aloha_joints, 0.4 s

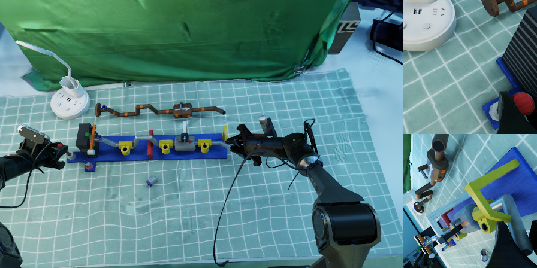R joints 3 104 -60 67 44 -3, 397 -149 92, 35 65 -67, -57 -42 -71, 26. L joints 30 99 -59 -62 47 102, 399 385 95, 62 -33 -71, -48 -88 0, 18. Camera 48 -27 902, 43 -3 -90, -3 -100 2
[0.526, 1.722, -1.033, -1.083, 0.820, 1.787, 0.18, 0.055, 1.816, -1.044, 1.176, 0.776, -0.045, 0.26]

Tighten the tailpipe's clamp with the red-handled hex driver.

[0.525, 1.729, -1.018, -1.105, 0.805, 1.811, 0.36, -0.019, 1.743, -1.038, 1.083, 0.887, 0.011, 0.27]
